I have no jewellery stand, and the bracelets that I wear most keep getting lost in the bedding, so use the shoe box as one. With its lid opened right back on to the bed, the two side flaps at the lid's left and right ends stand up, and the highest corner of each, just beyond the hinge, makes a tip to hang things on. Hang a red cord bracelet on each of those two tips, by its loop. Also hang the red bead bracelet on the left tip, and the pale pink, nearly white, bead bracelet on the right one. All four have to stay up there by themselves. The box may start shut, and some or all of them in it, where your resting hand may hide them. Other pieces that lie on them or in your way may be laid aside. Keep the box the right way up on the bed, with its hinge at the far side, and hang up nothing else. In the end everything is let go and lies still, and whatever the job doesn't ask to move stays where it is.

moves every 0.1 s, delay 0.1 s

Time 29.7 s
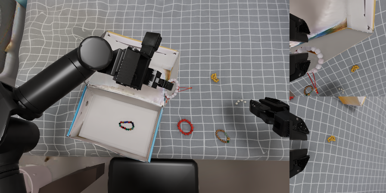C578 R589652274491582557599499516018e628600171 L509663292545589504582460459023e421590246

L491474490504509501500
L498482484507514501500
L506491474509521501500
L508496471511524502500
L511498468512526502500e500506500
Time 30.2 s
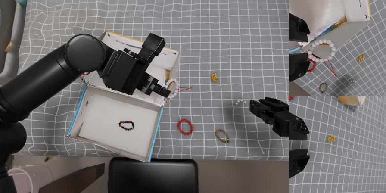C578 R589652274491582557599499516018e628600171 L507655284544590502570467437023e417585245

L511499467511527501500e501508500
L512504467511527501500
L512508470512526502500
L513514470511526502500
L513518471511526502500
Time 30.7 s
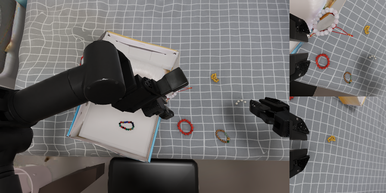C578 R589652274491582557599499516018e628600171 L513657269542591501532486406023e418588245

L513525473511527502500e505502501
L513530475511527502500e506500502
L511535477512526503500
L512537478511526502500
L512539477511527503500
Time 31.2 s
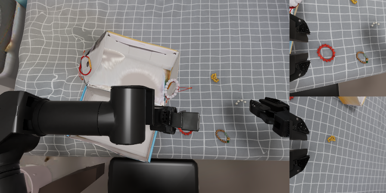C578 R589652274491582557599499516018e628600171 L520672257540592500485507401023e422591246

L510539478511526503500
L511539479510525503500
L510540483509523503500e519512502
L511538490507517502500e518518500
L511538495504510501500
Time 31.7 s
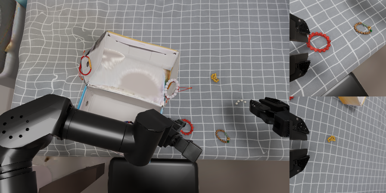C578 R589652274491582557599499516018e628600171 L527691248537593501445523420023e430594247

L510532497501505501500
L508528498
L504515500
L501505499e499509498
Le497506498
